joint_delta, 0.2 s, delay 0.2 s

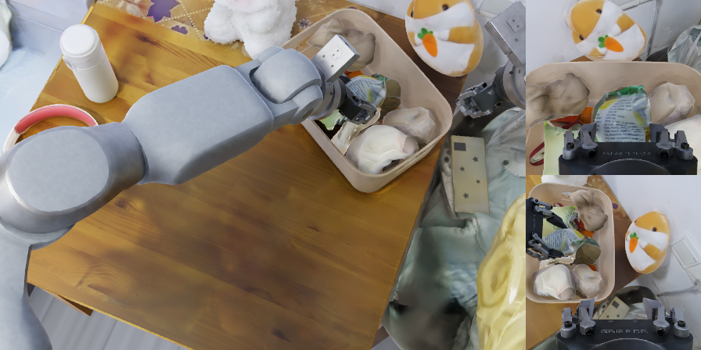R joints -109 -65 42 88 113 -27 -14, 620 -301 293, 42 4 -91, 59 -77 24, 64. L joints -20 -87 92 -52 -107 28 2, 682 -155 133, 40 -46 -79, -76 -64 -2, 65. Camera 148 -17 1156, 35 2 -94, 5 -100 0

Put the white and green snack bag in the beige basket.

R500500500500500500500501 L510495502510505493504460
